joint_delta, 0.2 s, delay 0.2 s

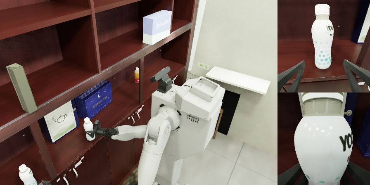R joints -17 5 50 85 -11 -11 -30, 614 259 104, 93 36 -4, 36 -93 0, 56. L joints -11 42 33 -66 41 -6 44, 520 779 82, 100 -7 -1, -7 -100 0, 89. Torso joints -205. Base. Camera -428 1001 1292, 49 -67 -56, -81 -59 0

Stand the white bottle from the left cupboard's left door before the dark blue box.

R482492519475486536492459 L499500502500502497500501
